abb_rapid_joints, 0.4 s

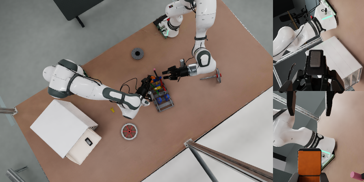R joints 0 13 35 -122 78 110 -67, 339 -9 323, -45 86 -25, 50 1 -87, 27. L joints -17 8 -7 -122 -77 97 -114, 387 85 354, -42 -87 -25, 50 1 -87, 50. Camera 547 -258 1466, -16 9 -98, 56 83 -1
T_ROB_R: MoveAbsJ [0.2,12.5,35.3,-122.2,78.1,110.5,-67.4], vmax, fine, tool0;
T_ROB_R: g_MoveTo 27.5;
T_ROB_L: MoveAbsJ [-17.0,7.9,-7.1,-121.8,-76.5,97.4,-114.3], vmax, fine, tool0;
T_ROB_L: g_MoveTo 50.5;

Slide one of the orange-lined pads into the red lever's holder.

T_ROB_R: MoveAbsJ [0.1,11.8,35.3,-122.7,78.0,110.4,-67.2], vmax, fine, tool0;
T_ROB_R: g_MoveTo 0.0;
T_ROB_L: MoveAbsJ [-20.3,8.6,-9.9,-123.0,-80.8,103.6,-114.0], vmax, fine, tool0;
T_ROB_L: g_MoveTo 50.9;
